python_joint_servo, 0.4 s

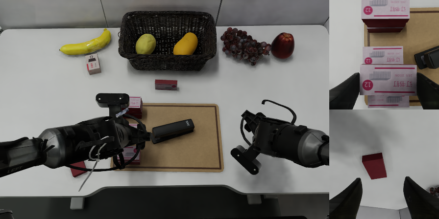R joints 36 87 -32 -50 41 -58, 251 -257 78, 39 -30 -87, 70 71 7, 53. L joints -52 90 -45 30 39 -69, 239 103 97, 40 -2 -92, -3 -100 1, 68. Camera 2 -2 699, 45 1 -89, 1 -100 -1
right.servo_j([0.628, 1.514, -0.550, -0.870, 0.710, -1.021])
right.gripper.move(0.053)
left.servo_j([-0.907, 1.571, -0.786, 0.531, 0.687, -1.210])
left.gripper.move(0.068)

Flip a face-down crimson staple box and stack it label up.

right.servo_j([0.574, 1.458, -0.491, -0.896, 0.677, -1.187])
left.servo_j([-0.910, 1.552, -0.774, 0.520, 0.708, -1.225])
left.gripper.move(0.056)
